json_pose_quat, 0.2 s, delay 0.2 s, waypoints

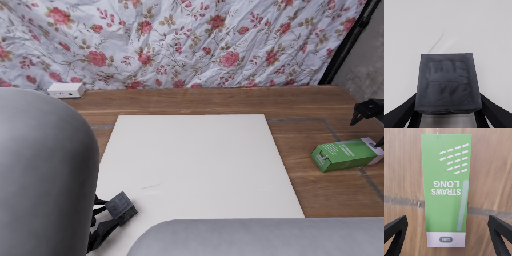R 448 -468 135, -4 18 -98, 98 18 0, 88. L 249 259 55, 56 -62 -54, -74 -67 0, 53. Base. Camera 62 61 557, 70 0 -72, -1 -100 0
{"right": {"position": [0.448, -0.468, 0.135], "rotation": [0.072, -0.637, -0.765, -0.057], "gripper": 0.088}, "left": {"position": [0.249, 0.259, 0.055], "rotation": [0.194, 0.803, -0.357, 0.436], "gripper": 0.053}, "base": [0.000, 0.000, 0.000]}

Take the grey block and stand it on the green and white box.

{"right": {"rotation": [0.066, -0.635, -0.767, -0.061], "gripper": 0.090}, "left": {"position": [0.249, 0.261, 0.095], "rotation": [0.193, 0.805, -0.352, 0.436], "gripper": 0.044}, "base": [0.000, 0.000, -0.001]}
